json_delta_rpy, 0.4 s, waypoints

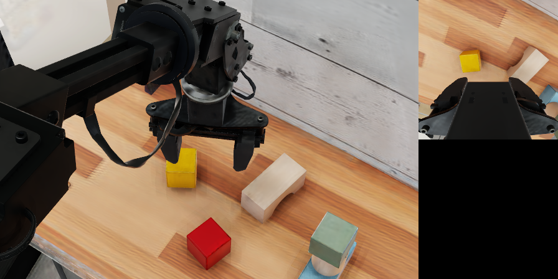R 306 18 79, 0 -1 -100, 39 -92 1, 53. Camera 16 -159 609, 47 28 -83, 52 -86 0

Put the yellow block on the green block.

{"arm": {"position": {"x": 3.8, "y": 30.5, "z": -29.3}, "rotation": {"roll": 0.2, "pitch": -0.2, "yaw": 6.3}, "grip": 0.96}}
